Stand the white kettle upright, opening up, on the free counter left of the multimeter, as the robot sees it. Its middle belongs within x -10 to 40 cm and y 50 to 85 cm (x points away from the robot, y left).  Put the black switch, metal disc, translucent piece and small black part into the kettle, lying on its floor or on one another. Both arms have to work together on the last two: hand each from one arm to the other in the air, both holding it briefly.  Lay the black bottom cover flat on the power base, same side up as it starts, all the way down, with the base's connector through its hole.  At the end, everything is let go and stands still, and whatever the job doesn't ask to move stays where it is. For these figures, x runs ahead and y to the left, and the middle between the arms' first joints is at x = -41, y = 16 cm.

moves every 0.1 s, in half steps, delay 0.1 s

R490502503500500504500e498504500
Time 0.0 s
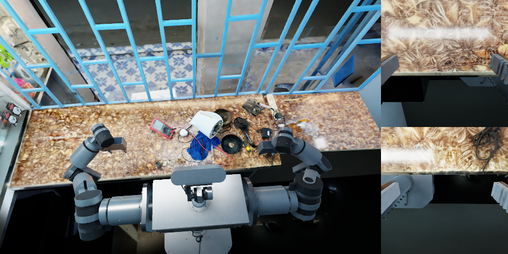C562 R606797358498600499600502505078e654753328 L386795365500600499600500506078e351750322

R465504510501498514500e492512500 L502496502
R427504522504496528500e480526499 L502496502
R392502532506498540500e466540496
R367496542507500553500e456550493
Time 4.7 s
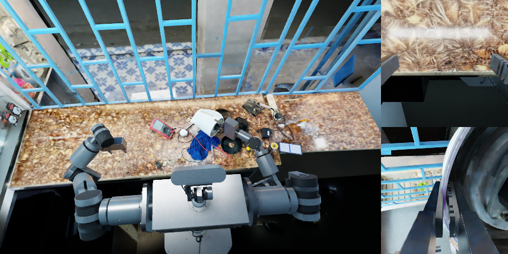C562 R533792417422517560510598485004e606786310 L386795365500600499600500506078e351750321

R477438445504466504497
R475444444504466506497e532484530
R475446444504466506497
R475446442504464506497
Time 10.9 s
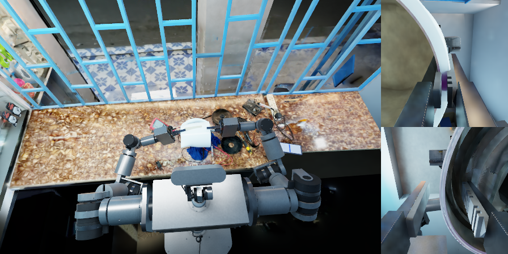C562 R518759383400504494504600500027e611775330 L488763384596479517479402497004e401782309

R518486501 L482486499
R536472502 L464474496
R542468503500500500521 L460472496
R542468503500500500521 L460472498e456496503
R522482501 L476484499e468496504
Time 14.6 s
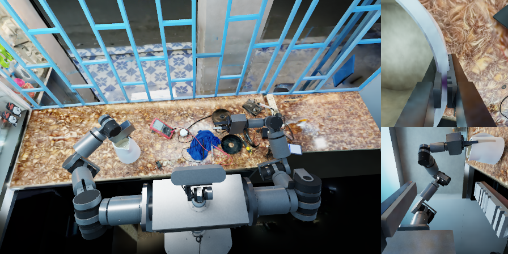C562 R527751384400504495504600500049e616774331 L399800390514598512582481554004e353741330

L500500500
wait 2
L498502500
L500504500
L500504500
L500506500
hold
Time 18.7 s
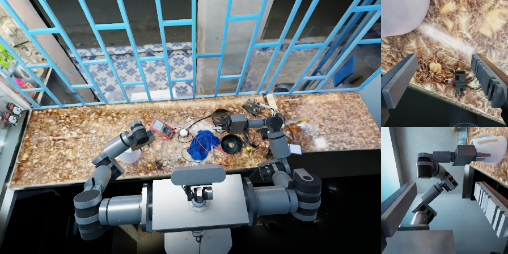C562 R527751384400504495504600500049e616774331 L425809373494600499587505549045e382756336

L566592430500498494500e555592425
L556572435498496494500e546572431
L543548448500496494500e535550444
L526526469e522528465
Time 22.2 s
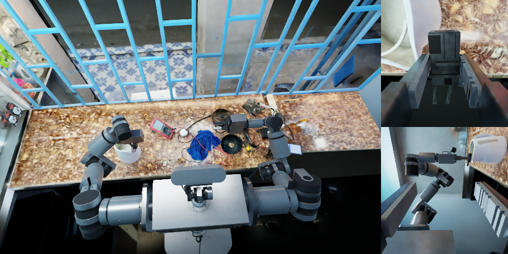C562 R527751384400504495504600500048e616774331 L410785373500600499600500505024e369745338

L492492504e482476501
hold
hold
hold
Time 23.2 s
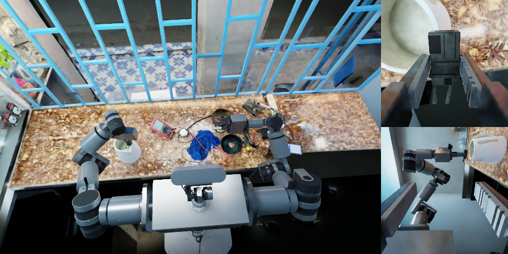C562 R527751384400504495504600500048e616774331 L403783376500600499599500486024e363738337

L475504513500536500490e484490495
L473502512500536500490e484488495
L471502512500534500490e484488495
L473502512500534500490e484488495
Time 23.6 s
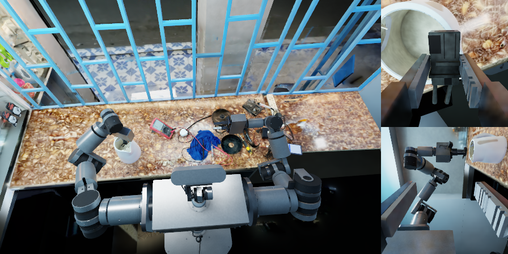C562 R527751384400504495504600500048e616774331 L398783378500600499591500459024e360736336

L475504513500532500490e486490495
L475502511500528500490e488492495
L479500509500524500490e488492495
L486500507500518500490e492494496
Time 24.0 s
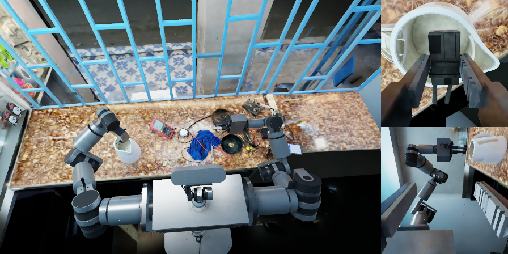C562 R527751384400504495504600500048e616774331 L393784381500600499579500438024e357734335

L492500504500510500490e494498498
Le496500498
hold
hold
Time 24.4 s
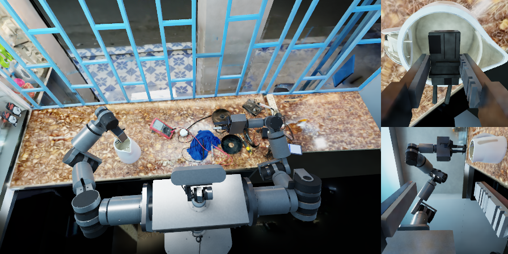C562 R527751384400504495504600500048e616774331 L391784381500600499575500433024e356735334

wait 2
L496536500500494500490e493516490
L490612491500480500490e480548469
L485662475500472500490e473568450
L486630469500482500490e479554457
L493556482e491522481
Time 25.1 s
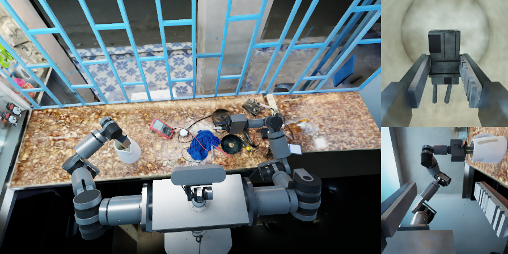C562 R527751384400504495504600500048e616774331 L389807378500600499583500445024e352742328

L498510496
hold
hold
hold
L500502500500498500514
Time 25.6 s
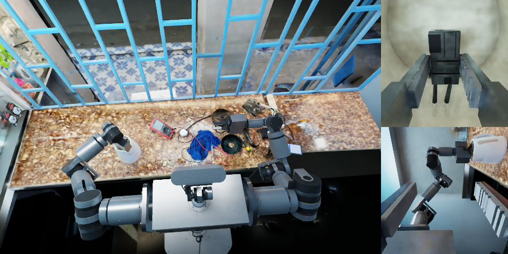C562 R527751384400504495504600500048e616774331 L388812377500600499584500446024e351745326

L500500500500498500510
hold
hold
hold
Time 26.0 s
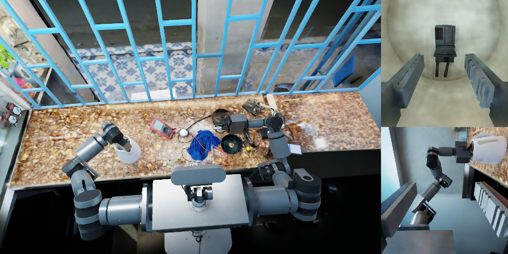C562 R527751384400504495504600500048e616774331 L388812377500600499584500446035e351745326

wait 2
L500488500
L500476500
L500446500
L500418500
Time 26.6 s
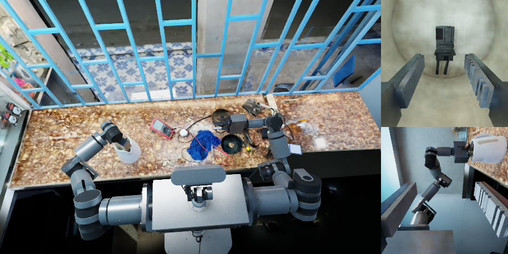C562 R527751384400504495504600500048e616774331 L389807377500600499584500446034e351743327

L500410502e503464518
L500410502e503458518
L522410505510490495500
L546408509519478489500
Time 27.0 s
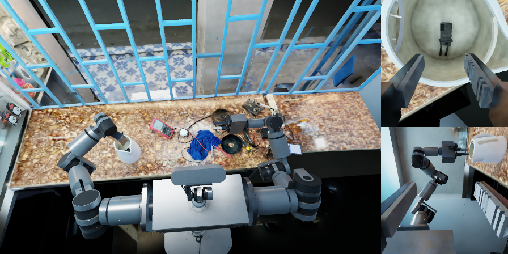C562 R527751384400504495504600500048e616774331 L389788377501600501586500448034e351734330

L558414507512486493500
L566420508e536442542
L540454506e521456525
L508488502
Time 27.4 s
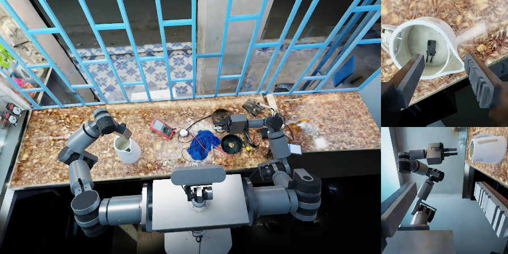C562 R527751384400504495504600500048e616774331 L401771379504600509590500456034e354726335

hold
hold
L510508507e508506504
L533532524500506496500e527522514
L566562540498512494500e551546523
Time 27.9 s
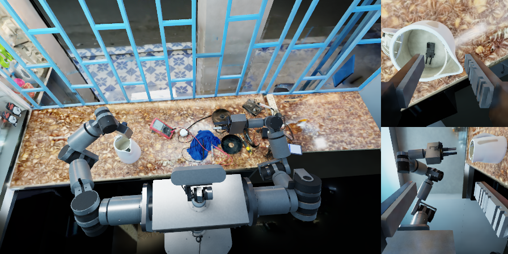C562 R527751384400504495504600500048e616774331 L403772381505599509589500455034e357727337

L593592550498514492500e578562529
L615616551500518492500e597576524
L628632540500522496500e613582515
L637640522500528498500e624582503
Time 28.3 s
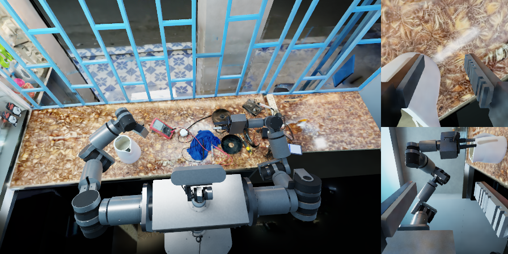C562 R527751384400504495504600500048e616774331 L424793391511599507583495444034e374740341

L642636503502532498500e627576490
L639624486504532500500e624564477
L628608474506532502500e614550471
L610582469506530502500e594536470
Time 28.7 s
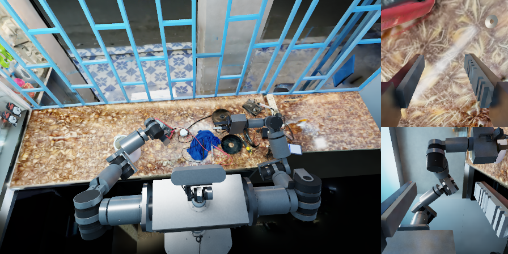C562 R527751384400504495504600500048e616774331 L453822391512599507567497426034e400755339

L582556471504522502500e572522474
L549532479502514500500e541512484
L519512491e514504493
L504502498
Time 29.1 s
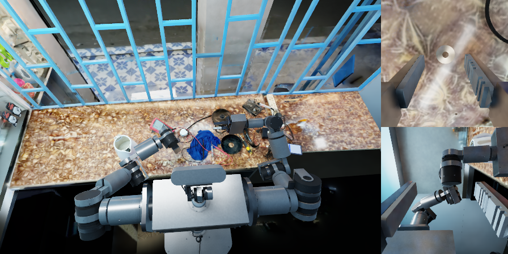C562 R527751384400504495504600500048e616774331 L468833386512599508555500417034e414760335

hold
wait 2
L502502500
L502502502
L502502502
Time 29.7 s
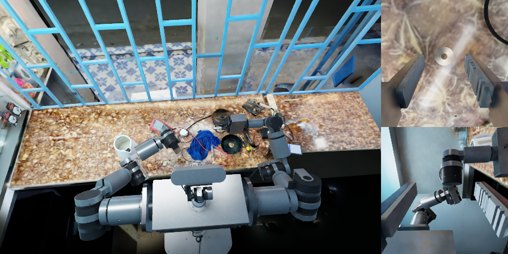C562 R527751384400504495504600500048e616774331 L468833386512599508555500416034e414760335

L502504502
L502504502
L502504500
L500504500
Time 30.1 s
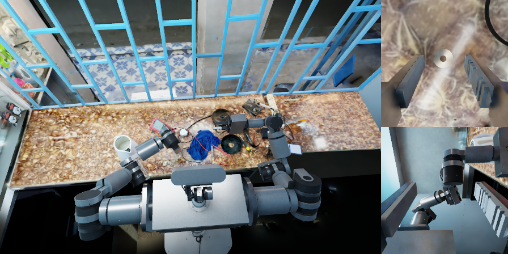C562 R527751384400504495504600500048e616774331 L469834386512599507555500416034e415760335

L500504500
L500504500
L500504502
L500504500
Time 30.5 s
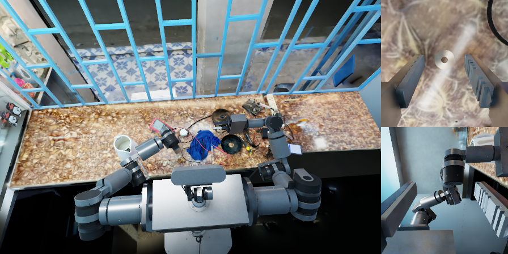C562 R527751384400504495504600500048e616774331 L469835387512599508555500416034e415760335

L502504500
hold
L500504500
L498504500
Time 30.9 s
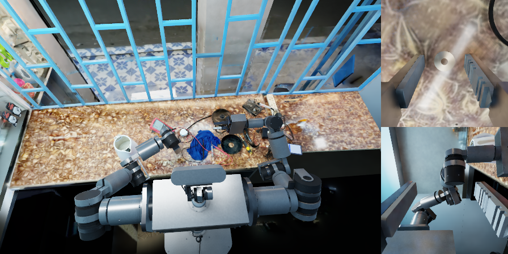C562 R527751384400504495504600500048e616774331 L469835387512599508555500416034e415760335

L500504500
hold
L500504500
L500504500
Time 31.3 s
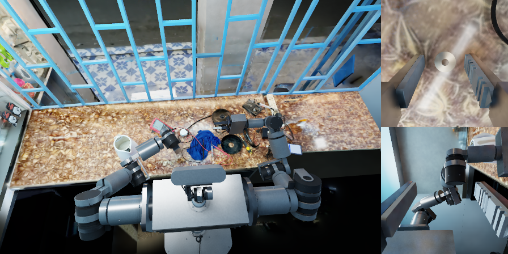C562 R527751384400504495504600500048e616774331 L469836387512599508555500416034e415760335

L500500500
hold
L500500500
L498498500
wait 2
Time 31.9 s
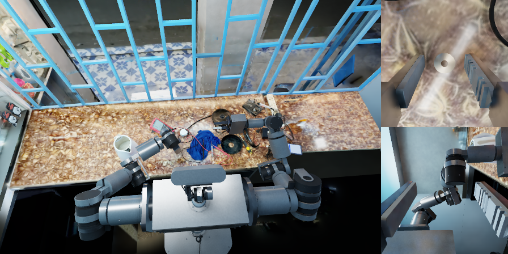C562 R527751384400504495504600500048e616774331 L469836387512599508554500416034e416760334

hold
L500502500500500500478
L500502500500500500478
L500500500500500500494
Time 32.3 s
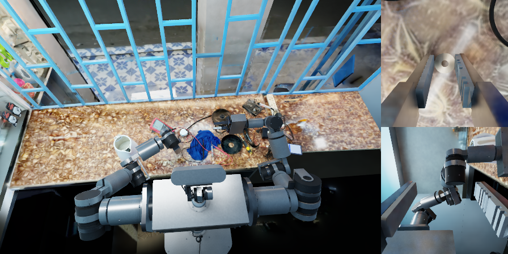C562 R527751384400504495504600500048e616774331 L469836387512599508554500416017e415760334

hold
hold
hold
L500500500500500500506
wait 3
L500488500
L500476500
L500452500
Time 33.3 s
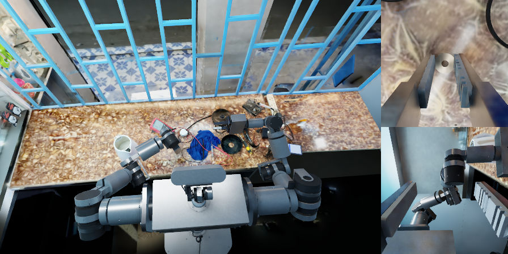C562 R527751384400504495504600500048e616774331 L469834387512599508554500416016e415759335

L500430500
L476418499493488510500
L454410495487478517500
L442412495489480515500
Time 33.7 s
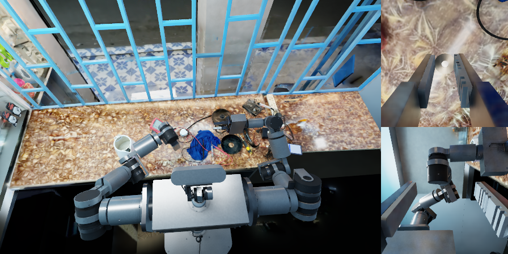C562 R527751384400504495504600500048e616774331 L465819386506600504560500420016e414755338

L434418494491484511500
L426426492496492506500
L424430491e427476520
L420432491e419466521
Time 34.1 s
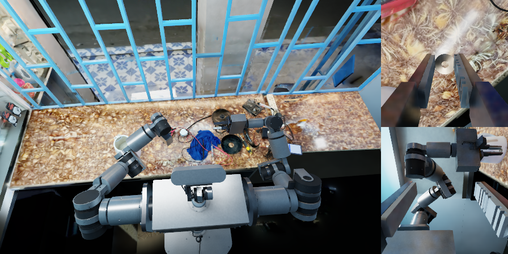C562 R527751384400504495504600500048e616774331 L451802384500600500567499426016e408749342

L418432493
L418434493
L418434493e423454509
L454462495e449462507
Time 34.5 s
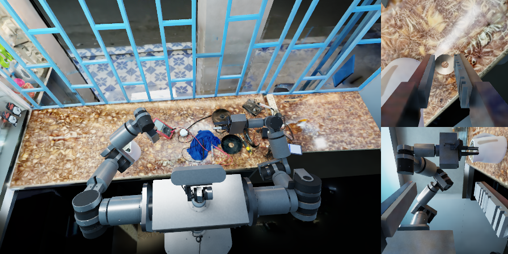C562 R527751384400504495504600500048e616774331 L434787382500600499567499426016e393743345

L488490501
hold
hold
L488502499500498500500e492498500
L458506501498492500500e462496494
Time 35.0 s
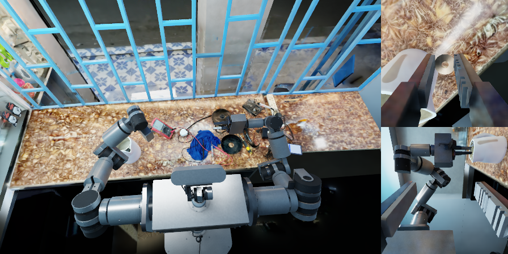C562 R527751384400504495504600500048e616774331 L429783382500600500568500426016e385739345

L420508501498486500500e429492486
L392506498500482500500e403488472
L374502490500478500500e390480461
L375496482500476502500e393474453
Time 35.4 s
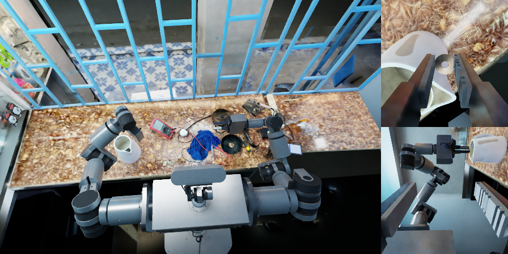C562 R527751384400504495504600500048e616774331 L411785382500600499575499434016e371737341

L389492479500478502500e407472452
L413492479500484500500e428476458
L447494485500490500500e456484471
L480498495e485494489
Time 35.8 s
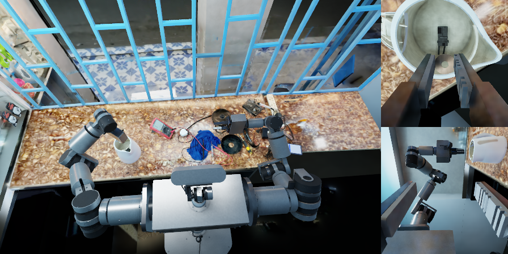C562 R527751384400504495504600500048e616774331 L390783378500600499584500445016e353732333

hold
hold
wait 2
L502536504e498516494
L504616506e499550482
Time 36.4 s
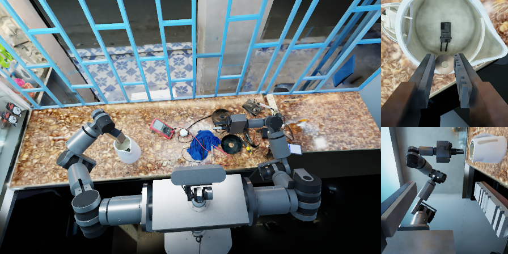C562 R527751384400504495504600500048e616774331 L388785378500600499584500446016e351733331

L502672500e498572470
L499642490e500558472
L498558492e499526486
L498510498
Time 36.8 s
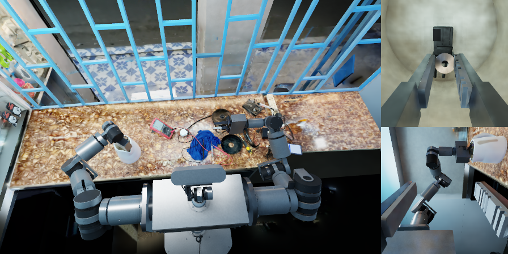C562 R527751384400504495504600500048e616774331 L389812377500600498584499446016e351743327

hold
hold
hold
L500500500500500500514
L500500500500500500510
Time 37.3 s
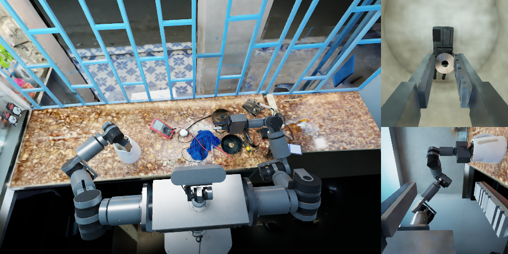C562 R527751384400504495504600500048e616774331 L389813377500600499584499446021e351744327

hold
hold
hold
L500488500
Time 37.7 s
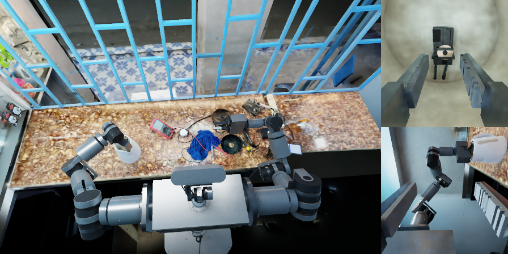C562 R527751384400504495504600500048e616774331 L389813377500600499584499446027e351743327

L500476500
L500446500
L500418500e503480512
L500410502e505474514
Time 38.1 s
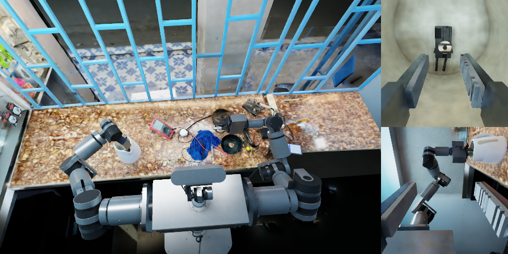C562 R527751384400504495504600500048e616774331 L389804377500600499584500446027e351740328

L502412500
L524408503501500484500
L546408507498498468500
L528448506499498482500e494468504
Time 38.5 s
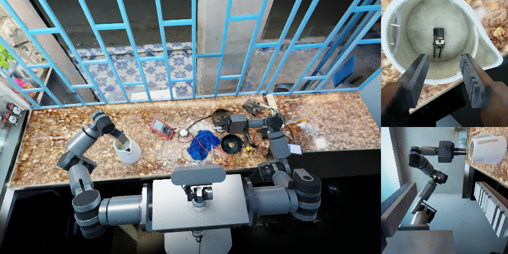C562 R527751384400504495504600500048e616774331 L392784378508600499585492447027e351733331

L506488502e494482500
hold
hold
hold
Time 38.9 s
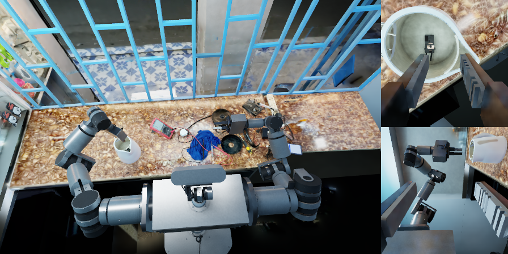C562 R527751384400504495504600500048e616774331 L395780378513599499584488447027e350730331

R498506498498498498500e500500502
R489524489494496492500e496500502
R477546479489494481500e492500502
R470570466484492473500e490500501
R468588458480490465500e486500501
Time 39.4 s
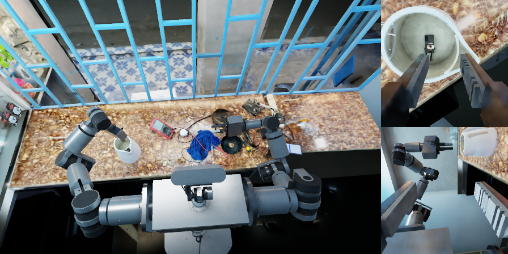C562 R523758381401513491513599493048e615773332 L395780378513599498584488447027e350730331

R471602450476490459500e482498503
R475612444475492452500e480498501
R484620441475494446500e478498503
R495624442477498443500e476498503
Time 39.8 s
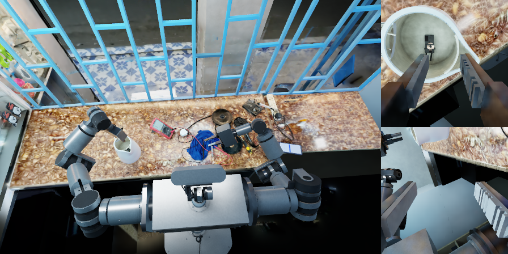C562 R517782369412542479546585476048e611773332 L395780378513599498584488447027e350730331

R507622444482502439500e472498500
R517616451486504437500e470498500
R527608458492508437500e470498500
R534594468498512440500e472498498
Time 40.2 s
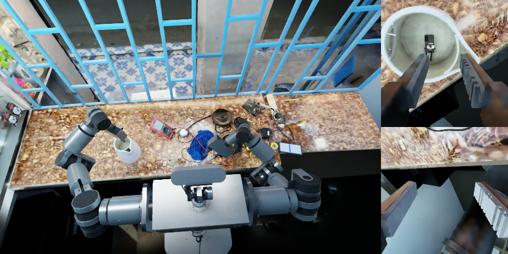C562 R519808358439575473578551464048e605773332 L395780378513599498584488447027e350730331

R539580478503516442500e472498498
R541566486509518446500e472500496
R539552492513518455500e474500494
R534540500516516461500e476500495
